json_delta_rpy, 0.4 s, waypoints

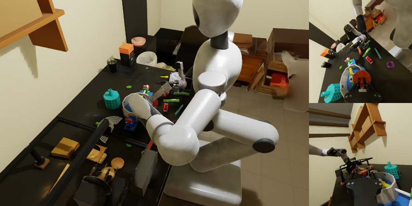R 288 -72 194, 56 71 42, 83 -48 -29, 38. L 307 83 165, 6 -76 -65, -78 37 -51, 12. Camera 44 879 976, 21 -69 -69, -96 -29 0

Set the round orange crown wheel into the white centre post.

{"right": {"position": {"x": 7.6, "y": 18.0, "z": 2.8}, "rotation": {"roll": -6.8, "pitch": -14.1, "yaw": -3.0}}, "left": {"position": {"x": 29.0, "y": 18.8, "z": 23.7}, "rotation": {"roll": -19.9, "pitch": -0.5, "yaw": 0.9}, "grip": 0.00}}
